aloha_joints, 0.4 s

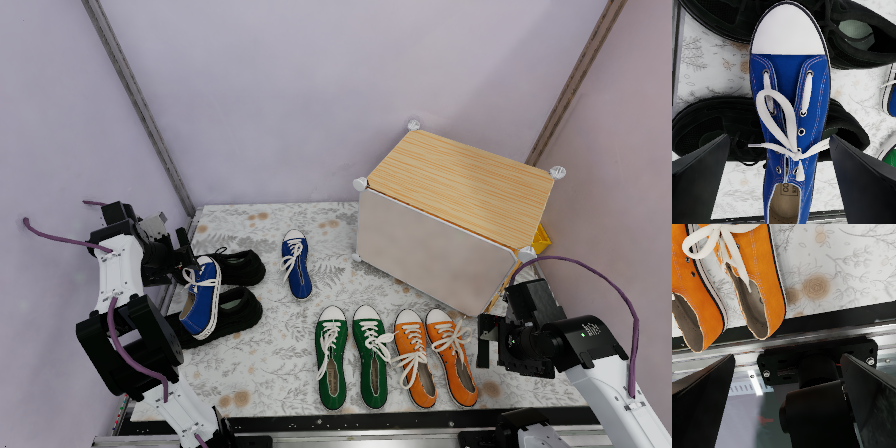R joints 10 49 54 -76 5 21, 130 -282 170, 33 -3 -94, -18 -98 -4, 86. L joints 29 106 95 -57 20 5, 374 449 170, 48 -12 -87, 27 -92 28, 81. Camera -110 64 894, 66 -1 -75, -2 -100 0
[0.501, 1.844, 1.658, -1.000, 0.341, 0.087, 0.93, 0.173, 0.853, 0.936, -1.331, 0.081, 0.361, 0.99]

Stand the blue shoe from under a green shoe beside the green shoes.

[0.523, 1.761, 1.612, -1.050, 0.385, 0.092, 0.87, 0.173, 0.853, 0.936, -1.331, 0.081, 0.361, 1.00]
